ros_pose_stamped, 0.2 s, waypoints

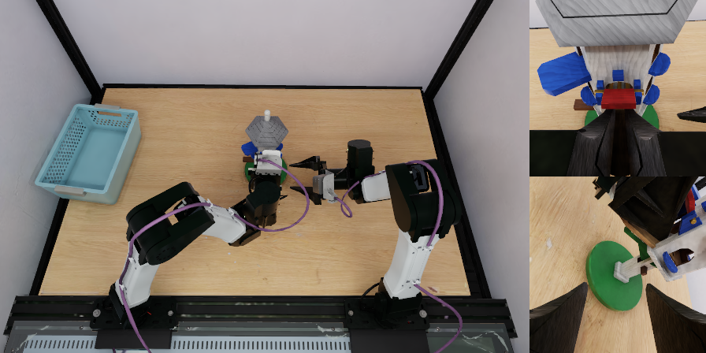R 351 -89 84, 4 99 -14, 73 7 68, 60. L 375 -11 128, 100 -3 -3, -3 -100 -1, 9. Camera -152 0 963, 50 -1 -87, 0 -100 1
right_pose: {position: {x: 0.3506, y: -0.0892, z: 0.0836}, orientation: {x: -0.312, y: -0.687, z: -0.608, w: 0.248}}
right_gripper: {position: 0.0601}
left_pose: {position: {x: 0.3752, y: -0.0114, z: 0.1279}, orientation: {x: 0.716, y: -0.016, z: 0.698, w: 0.006}}
left_gripper: {position: 0.0090}

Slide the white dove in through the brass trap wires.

right_pose: {position: {x: 0.3503, y: -0.0890, z: 0.0835}, orientation: {x: -0.310, y: -0.691, z: -0.605, w: 0.245}}
left_pose: {position: {x: 0.3793, y: -0.0118, z: 0.1270}, orientation: {x: 0.715, y: -0.025, z: 0.699, w: 0.007}}
left_gripper: {position: 0.0000}
